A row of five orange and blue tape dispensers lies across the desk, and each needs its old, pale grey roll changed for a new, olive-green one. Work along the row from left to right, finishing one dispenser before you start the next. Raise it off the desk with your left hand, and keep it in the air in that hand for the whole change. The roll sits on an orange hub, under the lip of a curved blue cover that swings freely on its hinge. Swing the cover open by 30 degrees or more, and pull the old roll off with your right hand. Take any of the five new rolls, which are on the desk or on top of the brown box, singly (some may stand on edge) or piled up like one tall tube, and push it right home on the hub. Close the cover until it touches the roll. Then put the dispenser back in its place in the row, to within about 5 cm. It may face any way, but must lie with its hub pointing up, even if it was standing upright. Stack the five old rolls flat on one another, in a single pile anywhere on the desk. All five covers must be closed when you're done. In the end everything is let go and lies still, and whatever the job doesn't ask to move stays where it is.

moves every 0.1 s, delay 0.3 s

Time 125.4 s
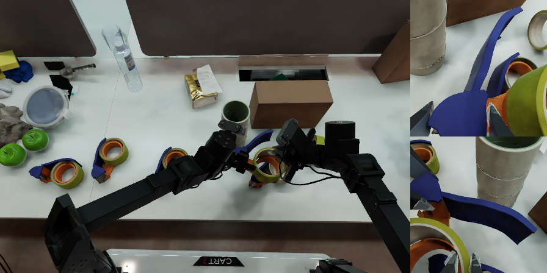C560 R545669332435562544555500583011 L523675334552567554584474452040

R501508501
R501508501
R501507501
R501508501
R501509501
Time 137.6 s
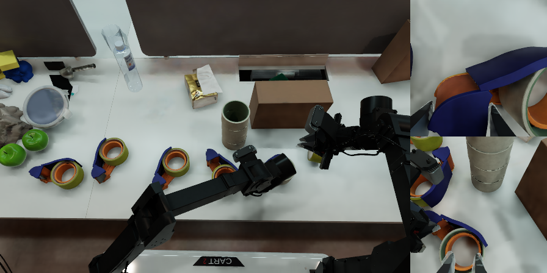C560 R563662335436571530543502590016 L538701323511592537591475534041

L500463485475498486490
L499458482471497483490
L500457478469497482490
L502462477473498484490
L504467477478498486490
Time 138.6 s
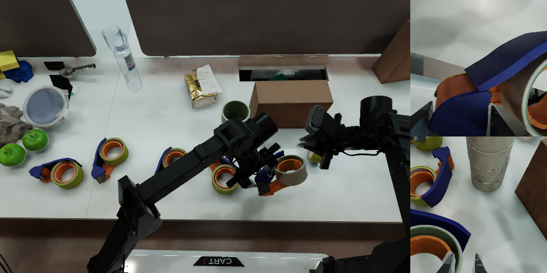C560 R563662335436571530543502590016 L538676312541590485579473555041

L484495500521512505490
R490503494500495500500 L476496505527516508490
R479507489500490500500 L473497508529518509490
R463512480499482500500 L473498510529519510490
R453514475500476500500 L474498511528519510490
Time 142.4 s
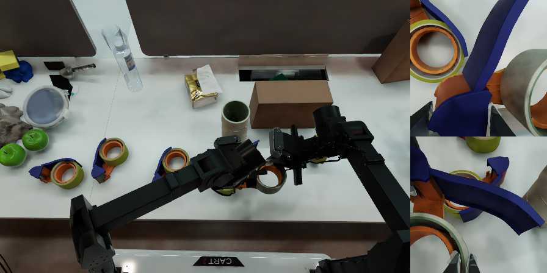C560 R542671325431572507509499600008 L520675314524592530597475501041

R501476510499507502493 L498502499
R504478521498512502493
R507478539498517502494
R510477552498521502494
R503476559499524502494
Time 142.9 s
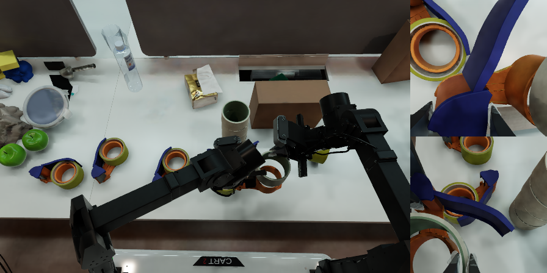C560 R543660328431572511514498599008 L520675314523593529597476501041

R494475559499525502493
R477475554499525503494
R464476549498525503493
R459482542498525503494
R460488537499525503493
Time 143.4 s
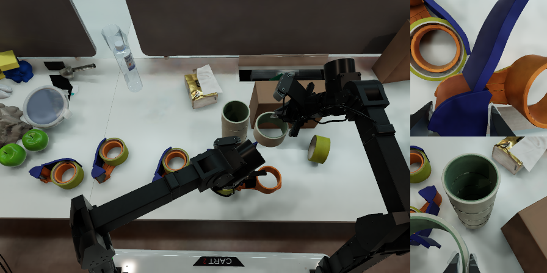C560 R544650354440572533547499588008 L520675314523593529597476501041

R474500524499521503493
R486507514500516503494
R496503507501509502494
R499494504503504502494
R497489501503501503494
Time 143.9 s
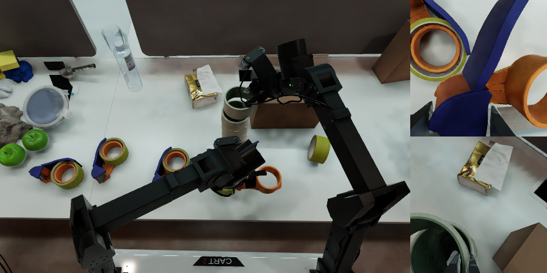C560 R528649370454574549574501568008 L520675314523593529597476501041

R497490500502500502493
R497491500502500502493
R497492500
R497494500
R498495500
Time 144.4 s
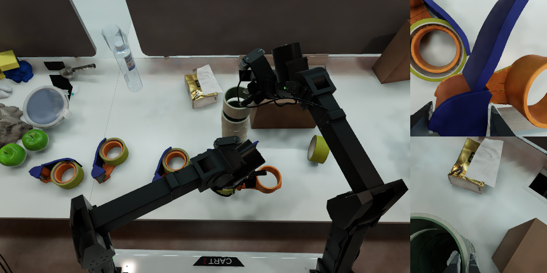C560 R528650372457574552578501563008 L520675314523593530597476501041

R499497500
R499497500
R499498500
hold
hold
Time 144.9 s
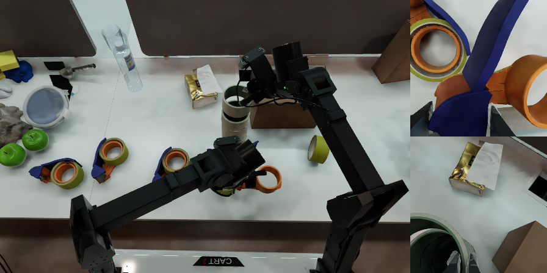C560 R528649372457573553578501563008 L520675314523593530597476501041

hold
R501506499501500499494
R502513498502500497494
R502515499502500497494
R501513501
R502510501
R502510501
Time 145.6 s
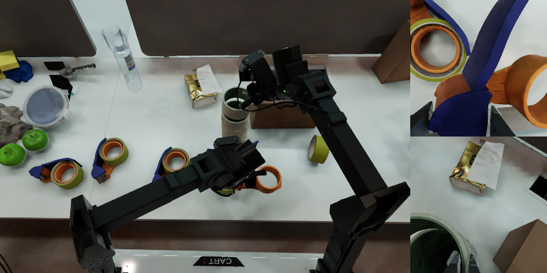C560 R528652371457573553578500563008 L520675314523593530597476501041

R501507501
R501503502
R502502501
R502502500
R502502501500500498517
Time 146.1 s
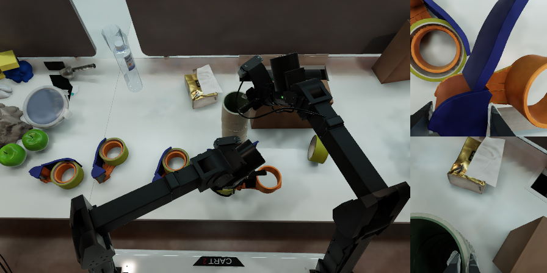C560 R527655371457572554578499563008 L520675314523593530597476501041

R502503501500500498517
R501502500500500499512
R501503500
R501503500
hold
hold
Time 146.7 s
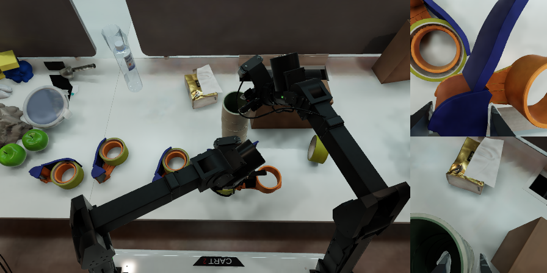C560 R528655371457572555578498563023 L520675314523593530597476501041

R500490500
R500479500
R508480497497505500500
R517490492494509501500
R534503485488517502500
R547508481485525504500
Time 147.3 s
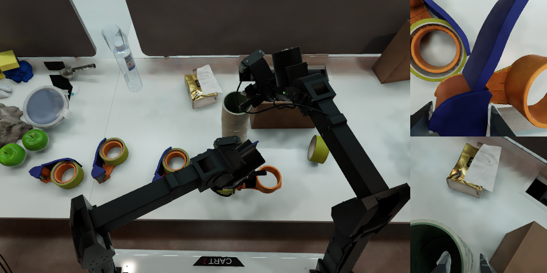C560 R528648371458571556578497562023 L520675314523593530597476501041

R553510476482529506500
R551514474480529507500
R547517472478528508500
R545519470477528509500
R541521468477526511500
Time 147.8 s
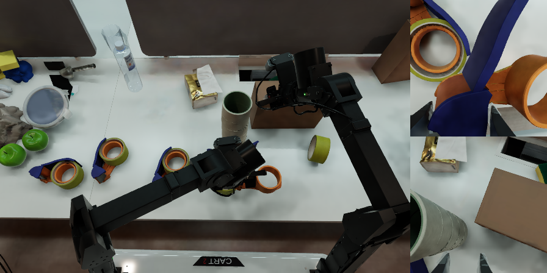C560 R546650364471580552593511535023 L520675314523593530597476501041

R538521467476525513500
R534522467476524514500
R531523466475523514500
R528525466475522515500
R526525466475522516500
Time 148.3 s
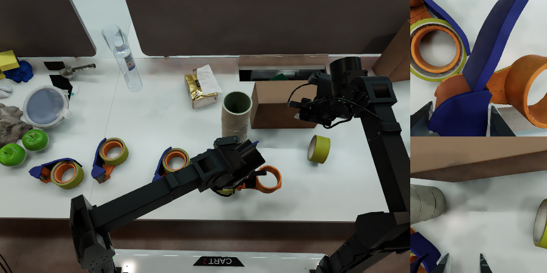C560 R569659350477592531594529482023 L520675314523593530597476501041

R523526470475522517500
R521524474476523517500
R519523479478524517500
R518522483478525516500
R517522488479526516500
